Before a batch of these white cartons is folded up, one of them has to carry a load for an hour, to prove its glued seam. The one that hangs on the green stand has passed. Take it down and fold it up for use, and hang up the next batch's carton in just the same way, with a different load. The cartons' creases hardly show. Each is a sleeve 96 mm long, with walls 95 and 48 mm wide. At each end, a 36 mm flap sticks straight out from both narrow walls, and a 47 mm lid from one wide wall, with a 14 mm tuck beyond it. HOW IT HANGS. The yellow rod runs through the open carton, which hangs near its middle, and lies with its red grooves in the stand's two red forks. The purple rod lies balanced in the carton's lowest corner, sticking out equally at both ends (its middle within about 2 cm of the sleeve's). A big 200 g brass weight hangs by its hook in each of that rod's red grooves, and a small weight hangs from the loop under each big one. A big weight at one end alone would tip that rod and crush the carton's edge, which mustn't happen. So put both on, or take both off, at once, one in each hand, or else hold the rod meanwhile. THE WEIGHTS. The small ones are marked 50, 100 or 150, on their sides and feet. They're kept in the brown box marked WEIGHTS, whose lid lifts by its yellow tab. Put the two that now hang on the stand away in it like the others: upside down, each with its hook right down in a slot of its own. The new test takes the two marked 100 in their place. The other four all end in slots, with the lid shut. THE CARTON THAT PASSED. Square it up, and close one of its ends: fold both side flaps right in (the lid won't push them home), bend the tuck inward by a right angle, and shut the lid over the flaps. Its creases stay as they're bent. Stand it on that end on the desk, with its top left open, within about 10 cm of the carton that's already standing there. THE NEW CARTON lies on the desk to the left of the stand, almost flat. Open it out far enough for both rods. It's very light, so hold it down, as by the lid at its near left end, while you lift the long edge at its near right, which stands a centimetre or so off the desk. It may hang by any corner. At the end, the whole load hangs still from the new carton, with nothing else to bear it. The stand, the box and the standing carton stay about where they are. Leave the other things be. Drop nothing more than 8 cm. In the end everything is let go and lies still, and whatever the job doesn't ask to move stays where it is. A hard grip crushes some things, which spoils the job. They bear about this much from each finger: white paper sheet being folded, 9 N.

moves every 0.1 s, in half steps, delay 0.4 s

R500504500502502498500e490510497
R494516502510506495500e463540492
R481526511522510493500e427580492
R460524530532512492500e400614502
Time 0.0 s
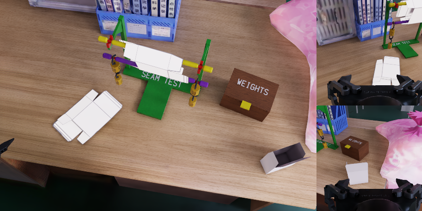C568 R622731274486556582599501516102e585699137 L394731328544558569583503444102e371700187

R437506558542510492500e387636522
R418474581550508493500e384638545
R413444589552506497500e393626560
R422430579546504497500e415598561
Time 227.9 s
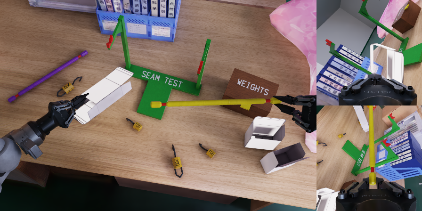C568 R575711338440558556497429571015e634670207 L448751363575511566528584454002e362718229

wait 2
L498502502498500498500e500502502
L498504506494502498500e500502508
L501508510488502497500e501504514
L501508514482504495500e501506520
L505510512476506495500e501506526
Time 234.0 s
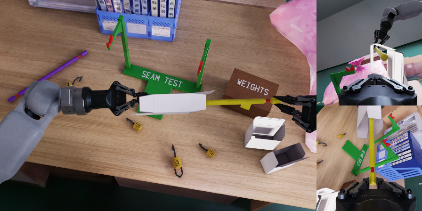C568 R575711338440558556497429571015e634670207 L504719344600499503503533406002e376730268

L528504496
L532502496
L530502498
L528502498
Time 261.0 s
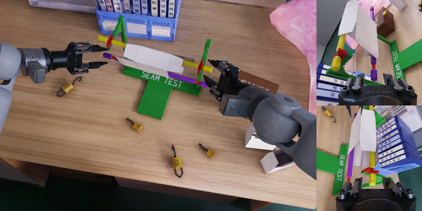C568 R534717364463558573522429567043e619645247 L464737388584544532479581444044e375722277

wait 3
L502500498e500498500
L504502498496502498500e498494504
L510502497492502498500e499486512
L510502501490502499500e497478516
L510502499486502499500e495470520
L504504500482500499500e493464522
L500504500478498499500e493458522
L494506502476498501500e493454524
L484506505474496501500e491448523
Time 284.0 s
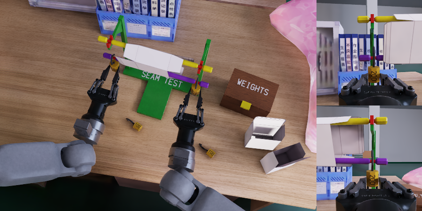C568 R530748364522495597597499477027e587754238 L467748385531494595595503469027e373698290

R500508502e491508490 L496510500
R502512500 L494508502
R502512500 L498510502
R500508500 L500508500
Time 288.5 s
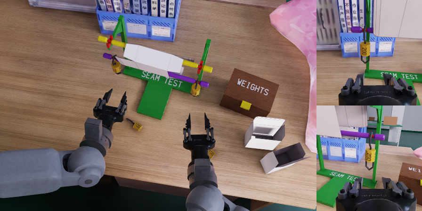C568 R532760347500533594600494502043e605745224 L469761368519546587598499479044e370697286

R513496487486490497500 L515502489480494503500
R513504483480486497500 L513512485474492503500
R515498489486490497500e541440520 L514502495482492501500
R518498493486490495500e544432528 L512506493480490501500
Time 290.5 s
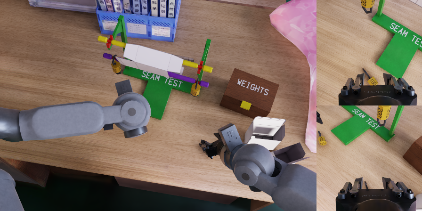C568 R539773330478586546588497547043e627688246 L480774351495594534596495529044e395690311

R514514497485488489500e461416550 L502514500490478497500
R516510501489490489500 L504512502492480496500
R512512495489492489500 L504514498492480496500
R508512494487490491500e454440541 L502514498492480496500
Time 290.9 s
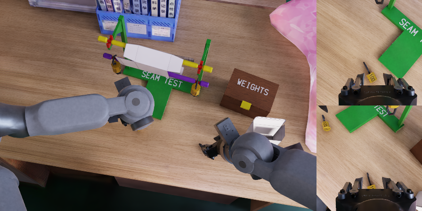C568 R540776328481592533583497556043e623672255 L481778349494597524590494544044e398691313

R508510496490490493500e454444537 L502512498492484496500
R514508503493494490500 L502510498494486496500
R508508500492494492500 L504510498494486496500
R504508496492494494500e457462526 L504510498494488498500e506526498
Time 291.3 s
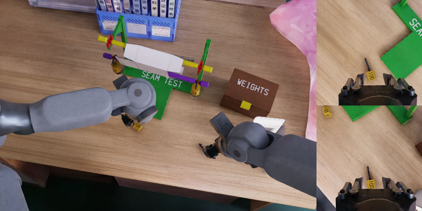C568 R541779326484596523578498562043e615660264 L482780349494598517582495557044e400692314

R508506500494494492500e455458527 L504508500494488498500e506528498
R508504500494494492500 L504508498494488496500
R506504500494494494500 L502508498496488496500
R504502502e461466516 L500506500498492498500
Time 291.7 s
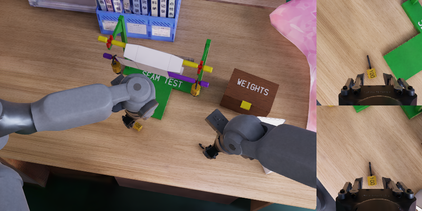C568 R543782325488598516575498566043e608653270 L482782348494599512577496564044e400695313

R504504500496498496500e449458521 L500506500496494500500
R510504499496496494500 L502506500496490498500e506524496
R508506500494494494500 L504508498496488498500e504528494
R506506498494494494500e447472521 L502510496494488498500
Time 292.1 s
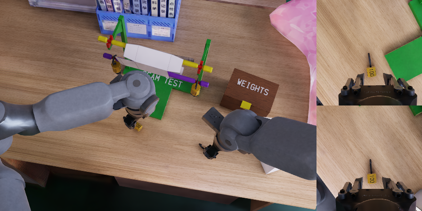C568 R543783324490599512573499569043e601648274 L483783347496600509572497569044e401698313

R504508498494494494500e435466524 L504508498494490498500
R510506499494494492500 L502508498494490498500
R508504502496496494500 L502506498496490498500
R504502502e469486510 L502504500498494498500e500516494
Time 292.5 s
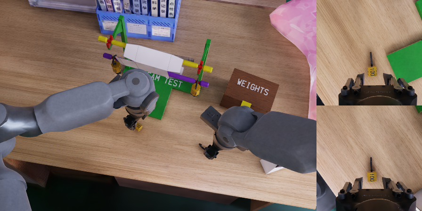C568 R543784323493600507570501571043e593643277 L484785347496600505567499574044e401701312

Re474486505 Le500514496
R504498502
hold
hold
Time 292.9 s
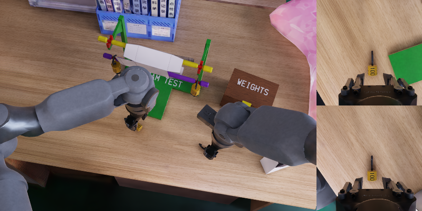C568 R544786323496600503568501573043e586640280 L484785346497600502563500578044e402703312

hold
L496512500e498504498
L490536501e496510494
L488542501e496510494
L490526499e496506496
L496506500
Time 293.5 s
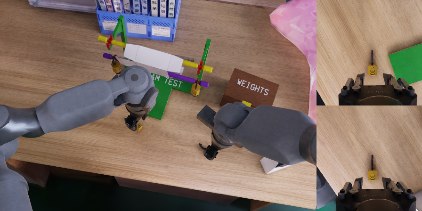C568 R545785323496600503568500574043e583638281 L484786346498600502562500578044e402704312

hold
hold
hold
R500512502e494508506
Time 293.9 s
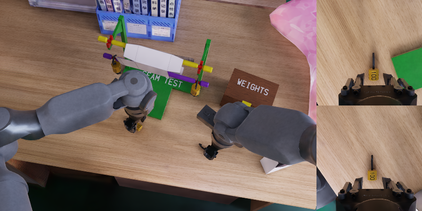C568 R545785323496600503568500574043e583639281 L483792347497600502562500578044e401705311

R498536502e487522519
R498546500e483528525
R500528496e489518515
R500508500
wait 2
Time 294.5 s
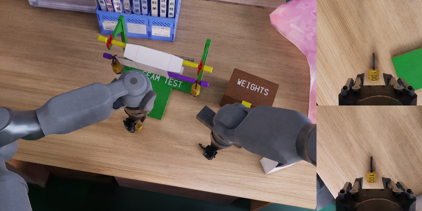C568 R544790323496600503568500574043e582640283 L483792347497600502562500578044e401705311

hold
R500502500500500500492 L500500498500498500492
R500502500498500500492 L500500498500498500492
R500502500498500500484 L500500500500500500484
R500502500500500500484 L502500500500500500484
R500502498500500500484 L502500500500500500484
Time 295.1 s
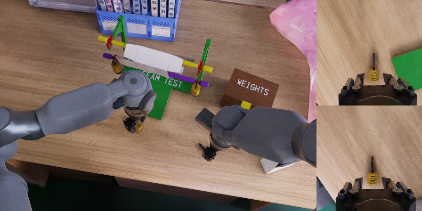C568 R544791324496600503568500573042e581642284 L483792347497600502562500578042e401705311

R500500496500500500484 L502500500500500500484
R500500498500500500486 L500500500500500500486
R500500498500500500492 L500500500500500500492
R500500498500500500492 L502500500500500500492
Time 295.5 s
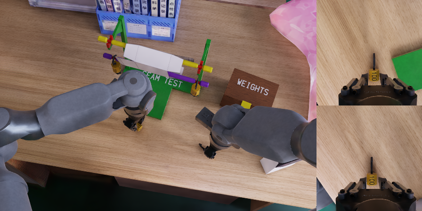C568 R544791324496600503568500573023e581642284 L483792346497600502562500578023e401706311

R500500498500500500492 L500500500500500500492
hold
hold
hold
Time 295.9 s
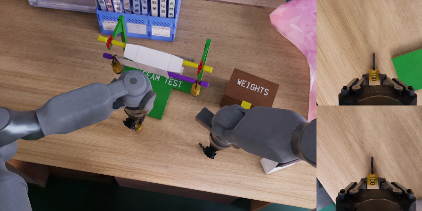C568 R544791324496600503568500573023e581642284 L483792346497600502562500579023e401705311

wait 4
R500490500 L500488500
R500480500 L500476500
R500476506 L502474502
R499478514510508505490 L500480506508514502490e498502498
R495480518519514511490 L496486508514528505490e496500498
R497482518523516515490e538486470 L498488504514534507490
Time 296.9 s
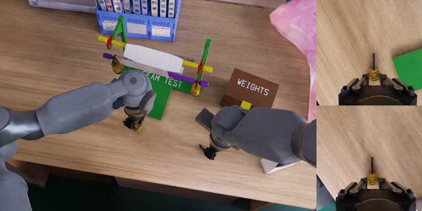C568 R544790323497600502568501573023e582641283 L482790346497600502562501579023e401705311

R493482518523518515490e540492470 L498488506516534507490
R499484516523520513490 L497484510516534507490
R495484516525518515490 L494486508516534507490
R493482516525518517490 L497486510516534507490
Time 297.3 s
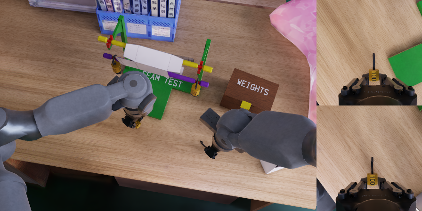C568 R543787326490598514574498568023e587639279 L481787348495599510574497568023e400704311

R495484516523518515490 L496488506516536507490e486462503
R497486516523518515490 L498486508518534507490e486456503
R495488514525518515490 L493486510519534509490
R495488516525520513490 L495486510520532507490
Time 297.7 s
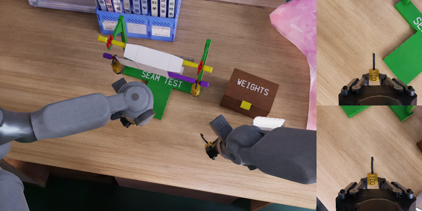C568 R542784329483593533583495556023e595640274 L480785350493597523588495547023e398700311

R493490514525518513490 L493486512522530505490
R491488519525516511490 L495486510522530505490e477466491
R493490518525518511490 L493486512524530505490e477464491
R491488521527518511490 L491486517528526504490
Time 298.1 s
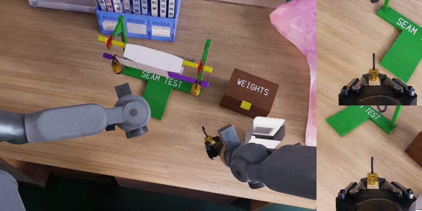C568 R542781333481583552591495542023e603644270 L478782354496592538597495524023e394694310

R491492519527518509490 L489490513528524504490
R489492521528516506490 L491490513530522502490
R485494523528514506490 L487492515530520500490
R487496521526516505490e497576524 L487494515530518498490
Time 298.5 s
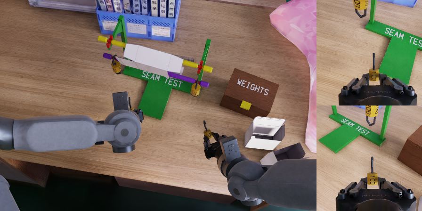C568 R541778338483570570596495529023e605652272 L476779358502583555600496503023e388690307

R489494525526516503490e501584518 L485494515530514498490
R493496518516510505490 L490500507518508499490
R493498518516510503490 L492500508518506497490
R494488528524514501490e491574513 L493490520530508494490
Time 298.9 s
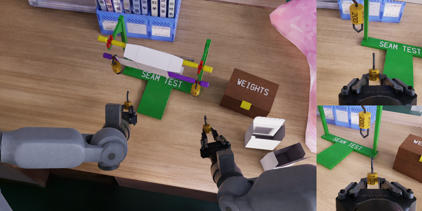C568 R539776342490553584599493516023e604663277 L474776364511568572599497487023e382690302

R487498519516508501490e508576498 L487502511520506499490
R497500518516512503490 L485502511518504499490
R501492526522514501490 L489490521526504495490
R489498523518510501490e492574496 L485502515520504497490
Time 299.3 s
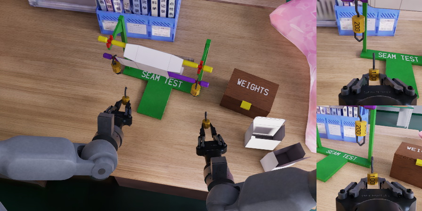C568 R538774346497540592600494506023e602676280 L472774367518553583598497480023e379691298

R491496521518510501490e505578484 L487500515518504497490
R503496520518512501490 L487496517520504497490
R501498518516510499490 L487500515520504497490
R495494518514508501490e508574469 L489500515516502497490
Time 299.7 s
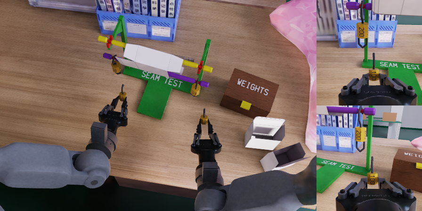C568 R536773349503528596600494498023e601689281 L470774370522540589597498477023e377694296

R497498516512508501490e519588451 L491500513514502499490
R507500514510510501490 L495496510514504499490
R505500512510510501490 L493500510512504497490e493524484
R503496514510508499490e500562462 L495500510512502497490e493528482
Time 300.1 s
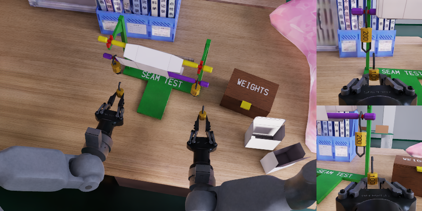C568 R535772352510517598599495491023e601703278 L468773373525527593597499474023e377696295

R507500512508508500490 L491498511512500497490
R505498512510506499490 L495496510512502497490
R503496510508504500490e496542470 L498496508508502500490
R500500508506504500490e494544468 L496498506508502500490
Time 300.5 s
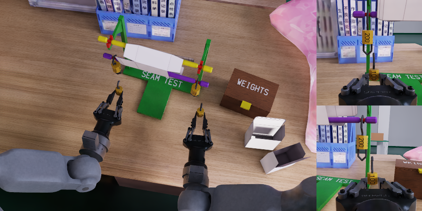C568 R535772354515511598599497485023e602717270 L466773375528518594596500472023e377699294

R505498510508506502490 L498496506510502497490e495524482
R503498512510508499490 L494500508510502499490e493528480
R499496512510506499490e483542477 L493498510510502499490
R499498510508506500490e484544471 L493494510512502497490
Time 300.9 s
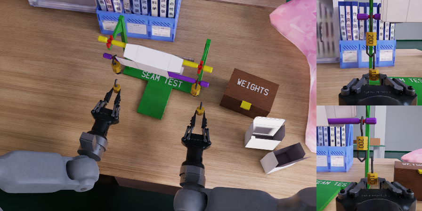C568 R535771355518505598598498483023e601725265 L466771377529511595596500471023e376702292

R505500510508508500490 L496496508512502497490
R501498512510506499490 L496498508510502497490e499526484
R498496508506502500490e487524483 L496498508506500500490e495520484
R500498504e497518482 L494500504
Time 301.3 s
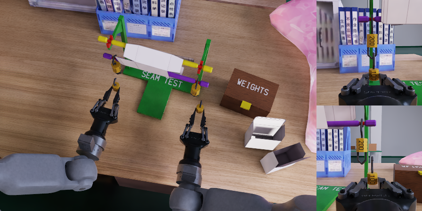C568 R535771357522500598598499478023e598732261 L465771378531504595595501469023e376706290

R504500502 L500496502
R502496504
R502496504
R502498504
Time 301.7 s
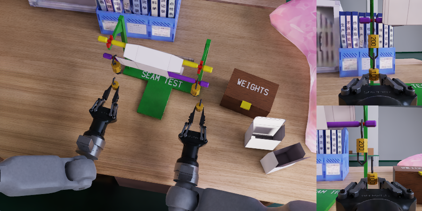C568 R535771358524496597597500476023e596736258 L464771379531499595595502469023e376709289

R502498504
hold
hold
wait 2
R503500512 L500500502
